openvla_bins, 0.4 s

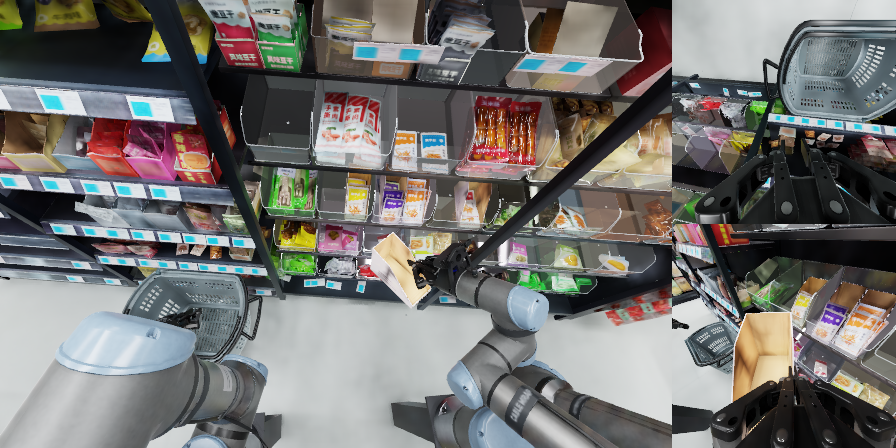R 216 110 792, -51 -18 84, 77 -52 36, 2. L -451 283 889, 11 -10 99, -99 3 11, 28. Camera 1629, 4 -52 -85

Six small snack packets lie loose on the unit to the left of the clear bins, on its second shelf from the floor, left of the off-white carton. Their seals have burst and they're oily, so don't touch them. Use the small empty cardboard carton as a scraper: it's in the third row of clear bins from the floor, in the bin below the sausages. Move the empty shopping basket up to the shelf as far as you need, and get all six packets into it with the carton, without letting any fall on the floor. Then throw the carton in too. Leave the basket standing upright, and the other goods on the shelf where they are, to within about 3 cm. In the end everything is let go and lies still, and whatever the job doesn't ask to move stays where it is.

73 105 136 126 116 110 1 128 128 128 128 128 128 83
